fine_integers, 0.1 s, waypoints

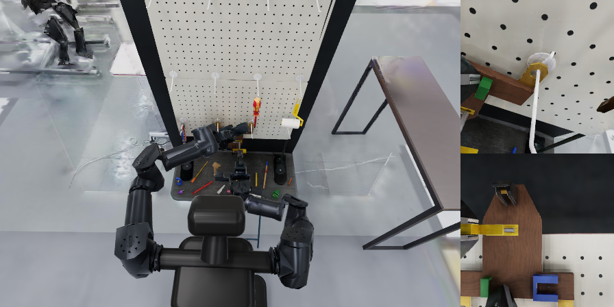R 595 -82 258, 100 0 -1, 1 0 100, 12. L 659 -60 359, 67 -42 -61, -74 -37 -56, 0. Camera -149 -43 1369, 55 1 -83, 3 -100 1
59474,-8218,25825,12195,12125,12034,1215,65892,-6028,35910,-21428,17063,-13321,0

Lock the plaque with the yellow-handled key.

59548,-8313,25783,12187,12177,12067,0,66447,-5664,36303,-21293,16807,-13470,0
